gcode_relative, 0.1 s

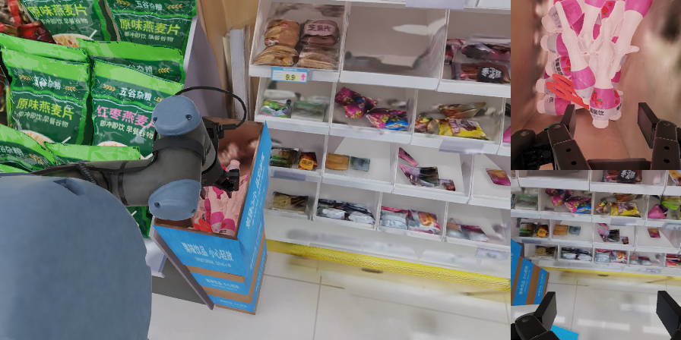R 369 -332 576, 49 2 -87, 2 -100 -1, 88. L 449 192 168, 8 -5 -100, 12 -99 6, 58. Camera 69 3 900, 52 12 -84, 13 -99 -6

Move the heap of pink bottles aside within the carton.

T2 G91 G1 X-10.8 Y1.7 Z-22.1 A-4.8 B2.1 C-1.8 S58.2
